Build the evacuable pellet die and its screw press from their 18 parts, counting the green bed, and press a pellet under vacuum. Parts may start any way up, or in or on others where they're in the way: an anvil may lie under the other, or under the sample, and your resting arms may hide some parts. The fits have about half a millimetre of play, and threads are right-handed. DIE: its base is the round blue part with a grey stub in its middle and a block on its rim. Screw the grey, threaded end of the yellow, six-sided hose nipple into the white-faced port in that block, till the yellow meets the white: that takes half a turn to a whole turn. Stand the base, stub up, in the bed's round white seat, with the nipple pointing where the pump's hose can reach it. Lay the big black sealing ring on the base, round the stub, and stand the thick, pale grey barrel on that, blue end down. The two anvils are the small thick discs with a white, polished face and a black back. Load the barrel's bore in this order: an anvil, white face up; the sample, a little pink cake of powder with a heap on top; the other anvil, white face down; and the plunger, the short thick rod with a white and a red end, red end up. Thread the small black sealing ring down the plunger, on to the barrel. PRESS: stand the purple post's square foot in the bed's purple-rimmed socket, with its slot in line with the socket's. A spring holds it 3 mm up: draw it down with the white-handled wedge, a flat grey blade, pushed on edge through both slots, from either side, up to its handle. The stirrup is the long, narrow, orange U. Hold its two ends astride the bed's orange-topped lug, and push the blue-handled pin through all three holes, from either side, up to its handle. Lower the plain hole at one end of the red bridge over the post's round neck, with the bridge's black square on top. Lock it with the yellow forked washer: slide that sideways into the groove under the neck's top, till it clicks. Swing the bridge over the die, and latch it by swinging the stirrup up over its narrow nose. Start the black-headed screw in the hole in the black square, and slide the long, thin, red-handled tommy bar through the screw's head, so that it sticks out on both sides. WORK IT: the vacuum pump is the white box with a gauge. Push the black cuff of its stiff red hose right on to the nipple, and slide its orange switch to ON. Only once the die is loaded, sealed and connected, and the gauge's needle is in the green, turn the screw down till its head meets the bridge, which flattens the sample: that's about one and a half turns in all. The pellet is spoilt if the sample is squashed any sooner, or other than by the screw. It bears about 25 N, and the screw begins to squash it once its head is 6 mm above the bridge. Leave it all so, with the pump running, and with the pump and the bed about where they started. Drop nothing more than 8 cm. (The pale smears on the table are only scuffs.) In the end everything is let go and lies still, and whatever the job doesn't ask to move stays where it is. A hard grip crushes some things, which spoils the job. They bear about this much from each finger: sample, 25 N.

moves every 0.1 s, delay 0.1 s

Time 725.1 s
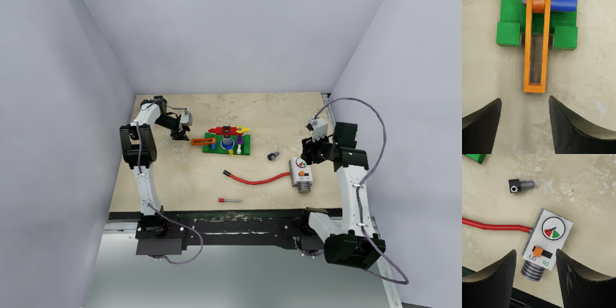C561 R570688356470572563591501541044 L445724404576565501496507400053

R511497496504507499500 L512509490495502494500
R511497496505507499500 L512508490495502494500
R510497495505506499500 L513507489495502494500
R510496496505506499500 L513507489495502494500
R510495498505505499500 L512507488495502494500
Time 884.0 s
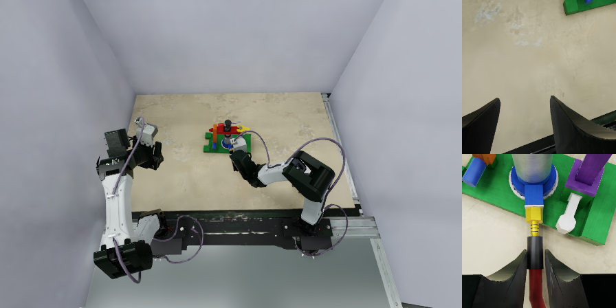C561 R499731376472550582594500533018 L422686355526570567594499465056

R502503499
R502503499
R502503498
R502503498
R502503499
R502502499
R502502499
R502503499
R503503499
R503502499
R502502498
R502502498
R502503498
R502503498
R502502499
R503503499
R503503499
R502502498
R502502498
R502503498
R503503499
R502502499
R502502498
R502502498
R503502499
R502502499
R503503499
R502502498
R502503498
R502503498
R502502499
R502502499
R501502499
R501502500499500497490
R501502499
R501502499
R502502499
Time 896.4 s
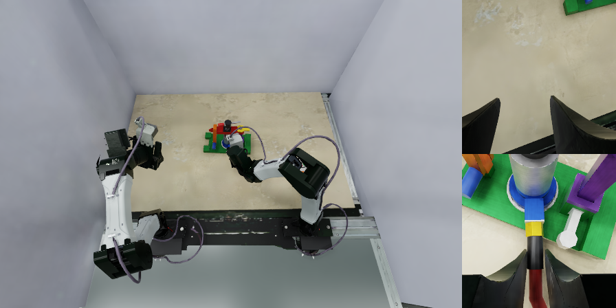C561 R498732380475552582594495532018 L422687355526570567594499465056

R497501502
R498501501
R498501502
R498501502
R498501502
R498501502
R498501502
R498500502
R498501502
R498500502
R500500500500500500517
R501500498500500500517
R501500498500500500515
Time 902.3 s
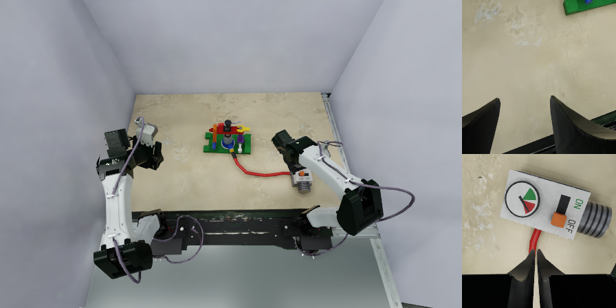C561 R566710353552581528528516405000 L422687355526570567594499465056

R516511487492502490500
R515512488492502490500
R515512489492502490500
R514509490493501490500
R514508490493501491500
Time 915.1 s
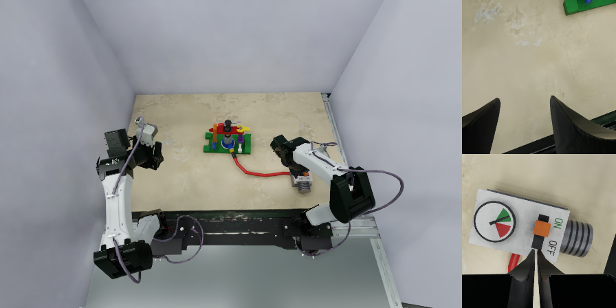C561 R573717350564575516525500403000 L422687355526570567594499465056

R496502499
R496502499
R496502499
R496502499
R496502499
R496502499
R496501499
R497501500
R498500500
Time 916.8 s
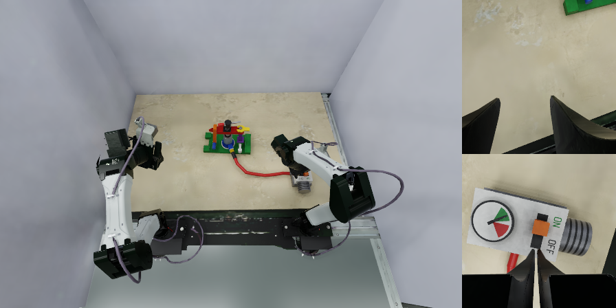C561 R573718349563577514524499403000 L422687355526570567594499465056

R506500501
R506500501
R505500500
R505501500
R504501499
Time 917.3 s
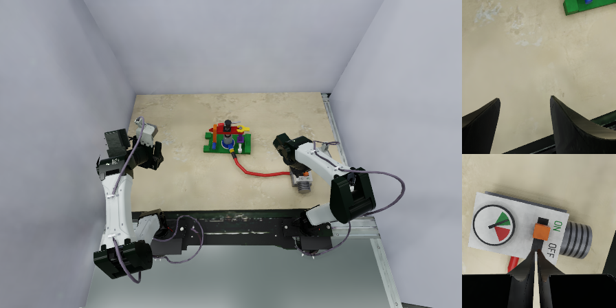C561 R574717350562577515524499403000 L422687355526570567594499465056

R504501499
R504501499
R504501499
R504501499
R504501499
R504501499
R504502498
R502502498
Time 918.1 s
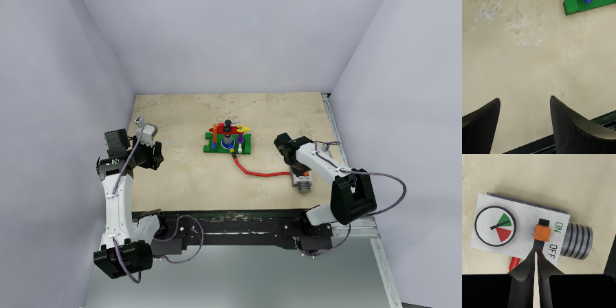C561 R575717350562577516524501403000 L422687355526570567594499465056

R501502499
hold
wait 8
R503500500
R505499500
R507499500
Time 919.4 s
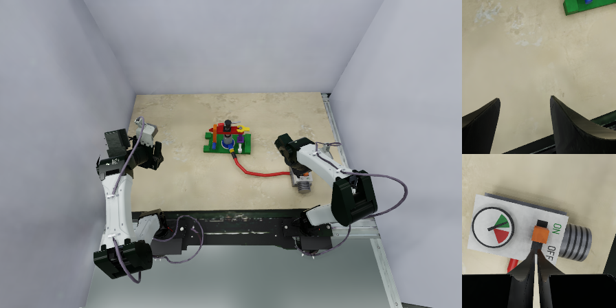C561 R575718349562577516524500403000 L422687355526570567594499465056

R507498500
R507497500
R506496501
R506496501
R506497501
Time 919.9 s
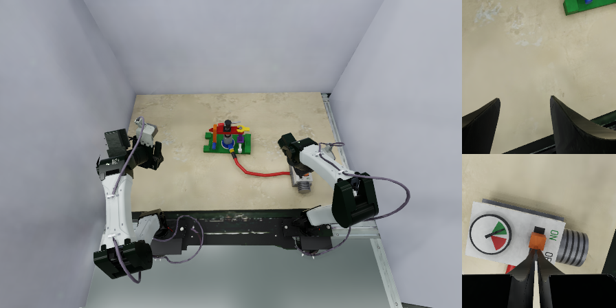C561 R578717349562577515524500403000 L422687355526570567594499465056

R504498500
R503499500
R502499499
R502499499
R502499499
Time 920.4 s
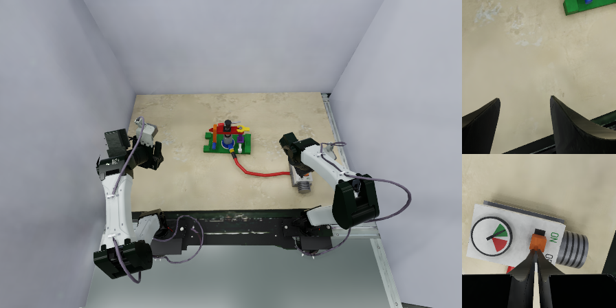C561 R578717350561577516525500403000 L422687355526570567594499465056

R502499499
R502499499
R502499500
R502499500
R502499500
R502499500
R502499500
R502499500
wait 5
R498500500
R495501500
R495501500
R493501500
R491502500
R490502500
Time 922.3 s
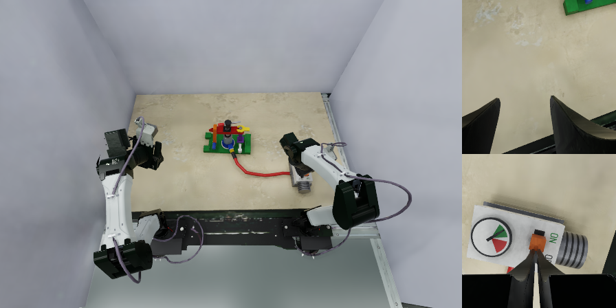C561 R578717349562577516524500403000 L422687355526570567594499465056

R490502501
R491501502
R491501502
R492500503
R493499503
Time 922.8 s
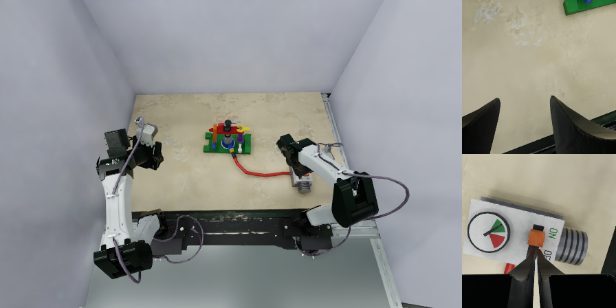C561 R576718349562577515525499403000 L422687355526570567594499465056

R494499503
R494499503
R494499503
R494499503
R494499503
R495499503
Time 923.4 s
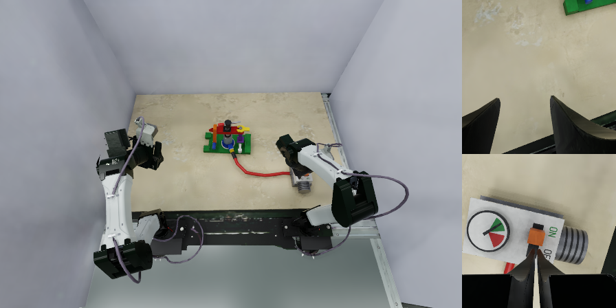C561 R576718348562577515524499403000 L422687355526570567594499465056

R496498504
R498497503
R498498503
R498498502
R498498502
R498498502
R498498502
R499498502
R499498502
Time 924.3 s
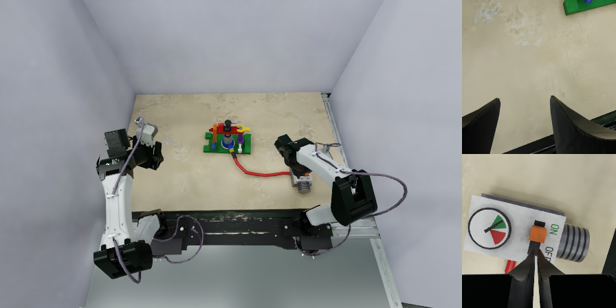C561 R575718349562577515524500403000 L422687355526570567594499465056

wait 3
R496494501502499502500
R493488501504498503500
R492485501505497504500
R491483500505497505500
R493485499505498505500
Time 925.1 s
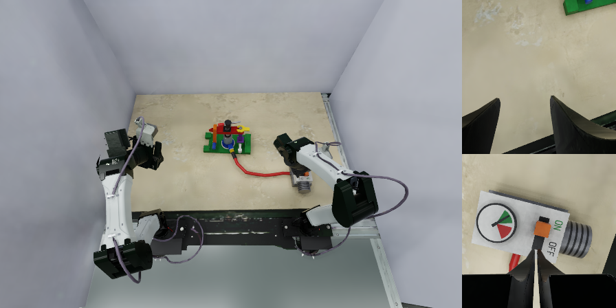C561 R573715350561577520526504404000 L422687355526570567594499465056

R494488499503499504500
R494492498502499504500
R494493498502499504500
R494494498502499504500
R494494498502499504500
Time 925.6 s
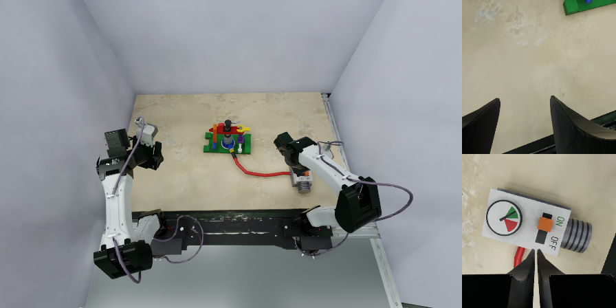C561 R572711350559577523528507404000 L422687355526570567594499465056

R495496499502500504500
R496497499501500504500
R496498499501500504500
R496498499501500504500
R496499499501500504500
R496499499501500504500
R496499499501500504500
R496499499501500504500
R496499499501500504500
R496499499501500503500
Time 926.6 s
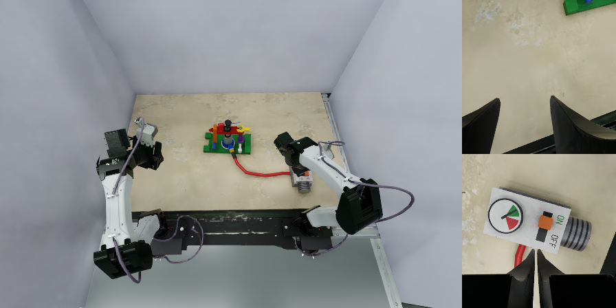C561 R572710350558578524528508404000 L422687355526570567594499465056

R497500499
R498501500
R498501500
R498501500
R498501500
R498501500
R498501500
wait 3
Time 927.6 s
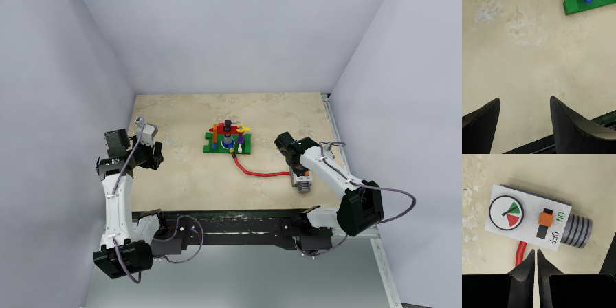C561 R571710350557579524528509405000 L422687355526570567594499465056

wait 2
R494500501497494502500 L507495510500504500500
R488499501495489503500 L513490519500509499500
R484498502493484504500 L520484530501513499500
R482497503493481504500 L526479536502516499500
R482497503493480504500 L530477536504518498500
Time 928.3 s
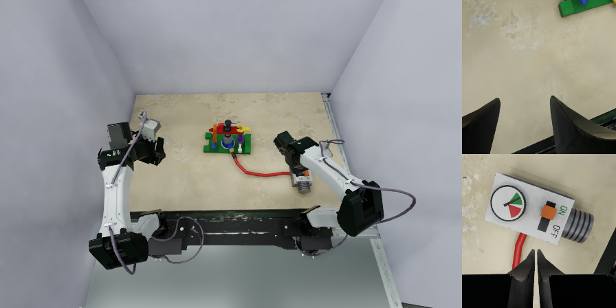C561 R568709349552582526537506407000 L426685361532572562590497458056

R482497503494479504500 L533479536505519498500
R482496504495479504500 L534482535505519497500
R482496504495479504500 L537483535504519497500
R481494505496479504500 L539485534504519497500
R481493505497478504500 L541486534505519496500
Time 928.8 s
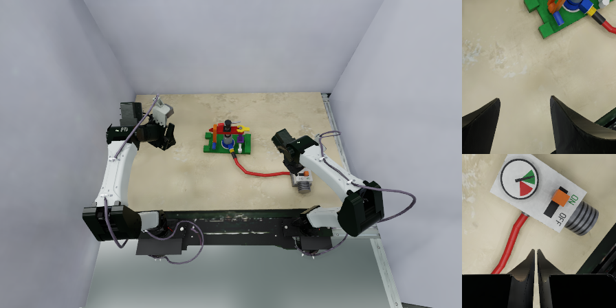C561 R562709349542586529556500417000 L437681375545571554580495440056

R481493505497478504500 L542489531504519496500
R482493505498478504500 L543491530504519496500
R482492506499478504500 L545492529504519496500
R482491506499478504500 L546494526504519496500
R482490506500478504500 L547496523504518496500
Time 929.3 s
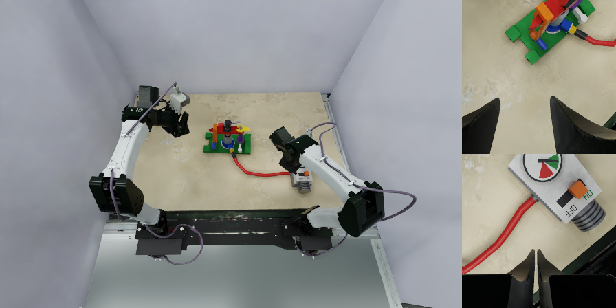C561 R557707349532589532574497433000 L452681386557569544566493425056

R482490507500478504500 L548497522504518495500
R482490507500478504500 L549499521504518495500
R481490507501477504500 L550500519504517495500
R480489507502476504500 L551502517503517495500
R481490507502478504500 L545501513503515495500
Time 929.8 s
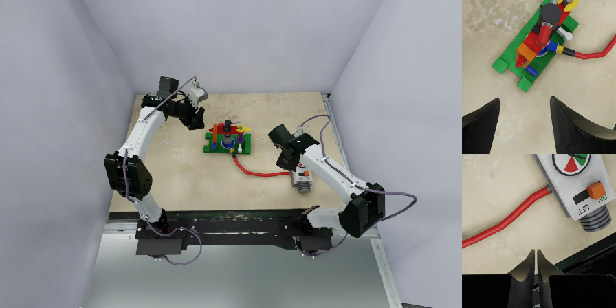C561 R551705349522591535588497452000 L468684395566567533551491414056

R480487507503475504500 L543502511503514495500
R478486509503473505500 L540503508503513496500
R476484509504470505500 L537504506503511496500
R475483509505468505500 L534504505503510496500
R475482509506468504500 L528503504503508496500
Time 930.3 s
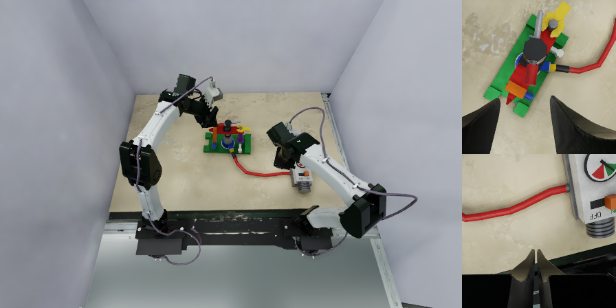C561 R545701350508592538598500480000 L481688398571566524540491409056

R474481509507467504500 L523502505503506496500
R474480509508467504500 L520500505504505496500
R474480509509467505500 L519499504503504497500
R475479510510468505500 L517499502503504497500
R475478510511468505500 L516500501502503497500
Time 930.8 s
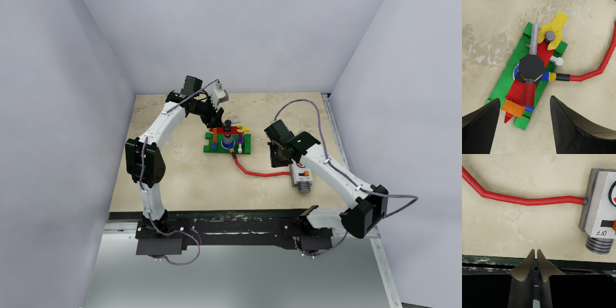C561 R539697350492591540599502515000 L485690400573565523537492407056

R474477511512469505500 L514500501501503497500
R475478510512471505500 L512500501501502498500
R480482510511477505500 L510502500
R482483510510480505500 L509501499
R483483510510483505500 L508500499
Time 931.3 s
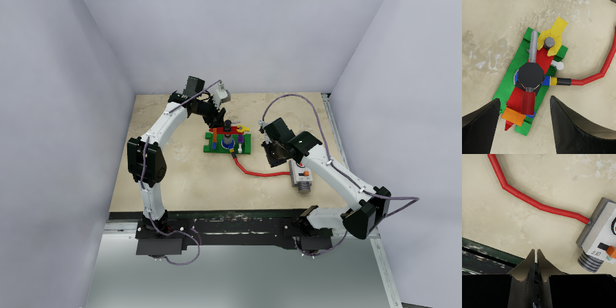C561 R533693350479589540590502543000 L487691400573564524536494407056

R484484510510486505500 L508500498
R484484510510487505500 L508500498
R485485510509488505500 L508500498
R486484510509489505500 L507500498
R486484510509490505500 L507500498
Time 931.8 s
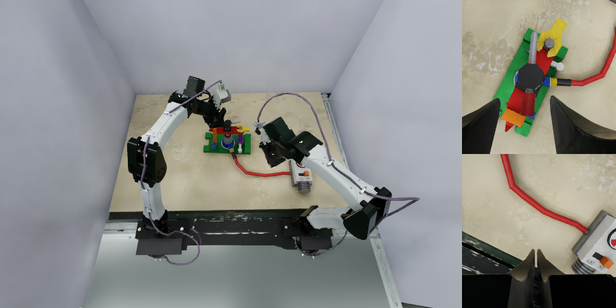C561 R531691350474588540584501554000 L487691400573564524536494407056

R487486510509491505500 L507500498
R487487509508492505500 L507500498
R488487509508493506500 L507500498
R488487509508494506500 L506500499
R489487510508495506500 L505500499
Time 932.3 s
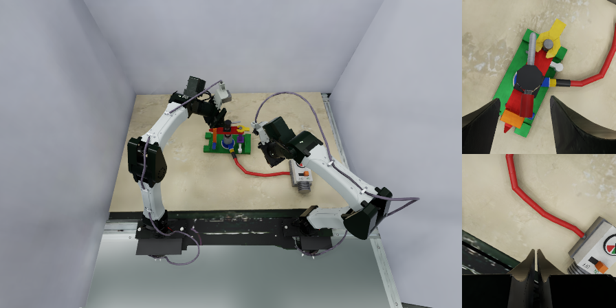C561 R530690350472587540581499559000 L488691400574564523535494407056

R490488510507496506500 L503500500
R490488509507496505500 L502498500
R490489509507496505500 L502498500
R491489509507497505500 L502498500
R491489510507497505500 L502498500
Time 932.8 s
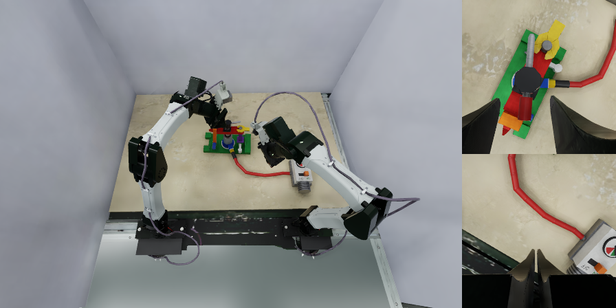C561 R530690350471587540580499560000 L489691400574564523535493407056

R491489510506497506500 L502498500
R491489509506497506500 L502498500
R491489509506497506500 L502498500
R491489510507498505500 L502498500
R491489510507498505500 L502498500
R492489510507498505500 L501498500
R491489510506498505500 L501497500
R491489510506497505500 L501497500
R491489510506497505500 L501498500
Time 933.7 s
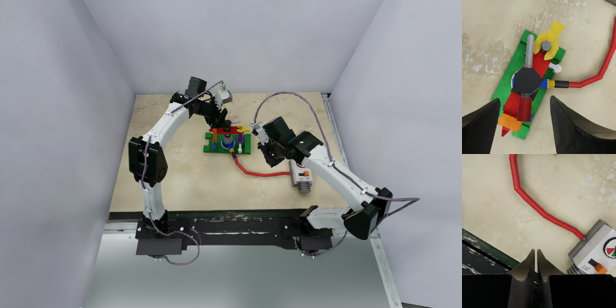C561 R530690350470587540580499560000 L489691400574563523535493407056

R491490509506498505500 L500498500
R492490509506498505500 L500498500
R492491509506498505500 L500498500
R492491509506498505500 L505501501501502499500
R492491509506498505500 L509504502501503499500
R492491509506498505500 L509504503501503499500
R492491509506498505500 L509505503502503499500
R492490509506498505500 L508503503502503499500
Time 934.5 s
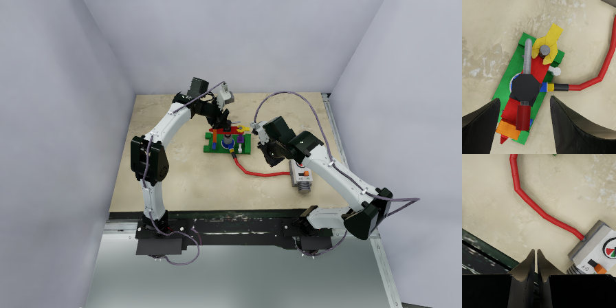C561 R529689350470586541580499560000 L491693400575563521533492406056

R493491508506498505500 L506500503503502499500
R494493506504498503500 L506502502502502500500
R496495505503498503500 L506503502502502500500
R496497504502499502500 L506503502502502500500
R496497504502499502500 L505502503502502500500
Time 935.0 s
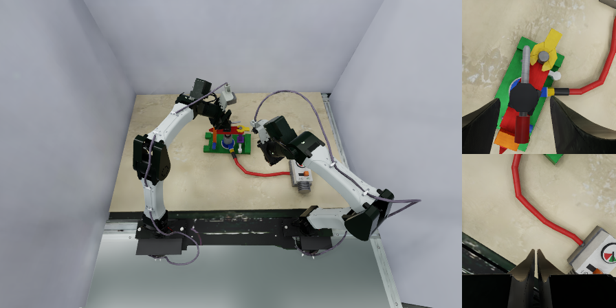C561 R528688351468584543579499561000 L494695401576562520531493405056

R497497504 L504501503503502500500
R497497504 L503500503503502500500
R497497504 L502499502503502500500
R497497504 L501499502
R497498504
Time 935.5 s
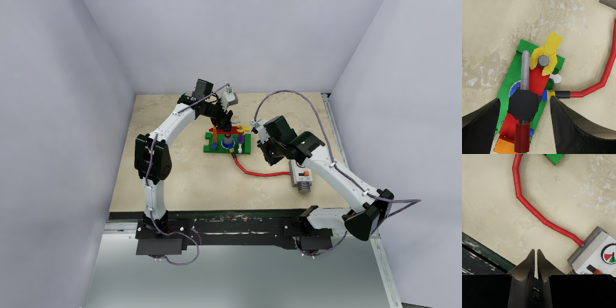C561 R528688352467584544579499561000 L495695401576562520530493405056

R498498503
R499499502 L500499502
L500498501
L500498501
hold
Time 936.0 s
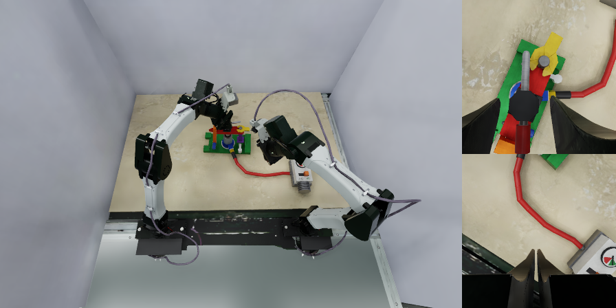C561 R527687352466583544579499562000 L495695401576562520530493405056

hold
hold
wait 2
L500499501501500500460
L500499500500500500460
L500499500500500500460
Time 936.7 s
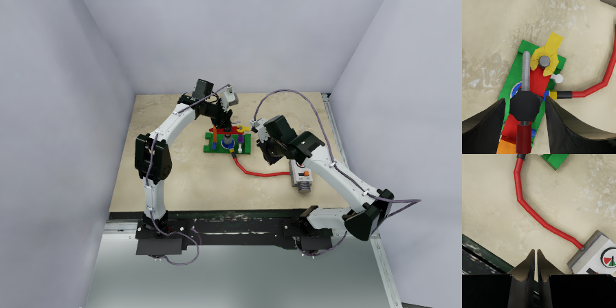C561 R527687352466583544579499562000 L495695402576562520529495405030

L500499500500500500471
L500499500500500500471
L500499500500500500471
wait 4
L499500499501500496490
L497500498503500492490
L497501498504500490490
L496501497505499489490
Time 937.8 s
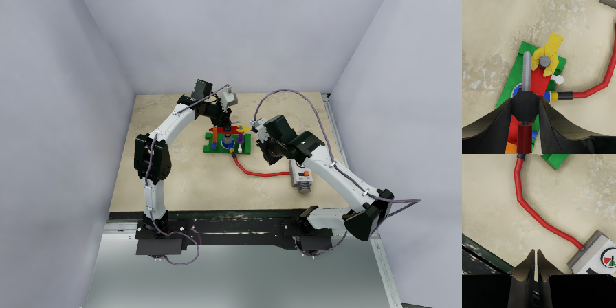C561 R527687352466583544579499562000 L495695401579558521528496404030

L497501498503499491490
L497501498502498492490
L498501498501498494490
L498501498501498495490
L498501498501499496490
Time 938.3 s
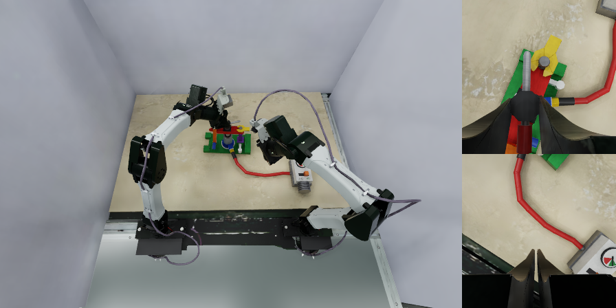C561 R527687352466583544579499562000 L494695401583551523528497404030

L498501498501499496490
L498501498501499497490
L498501498
L499501498
L499501498
